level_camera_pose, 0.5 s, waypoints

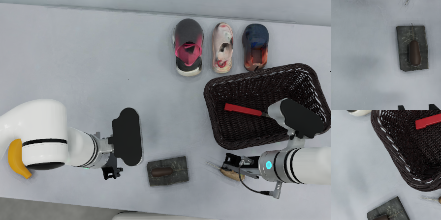R 120 721 59, -42 91 7, 84 42 -34, 0. L -131 736 75, 12 99 2, 11 0 -99, 37. Camera 879, -2 97 26, 100 3 0
R530680265458591507584542466000 L467684269512599502511500401037

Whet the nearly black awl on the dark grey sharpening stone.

R530680265458591507584542466040 L465683269512599502511500401038
